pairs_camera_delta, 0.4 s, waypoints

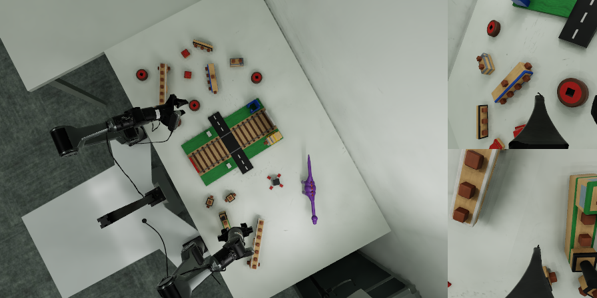R 48 341 1216, 2 -4 100, -96 28 3, 55. L -171 -177 1205, 70 -27 66, -33 70 63, 47. Camera 1331, 0 -4 -100

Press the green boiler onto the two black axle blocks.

R: position x=-32 y=+3 z=+29 rotation rx=-3.6 ry=-0.6 rz=-3.4 grip=+1 | L: position x=+0 y=+0 z=+0 rotation rx=+0.1 ry=+0.0 rz=+0.0 grip=+1
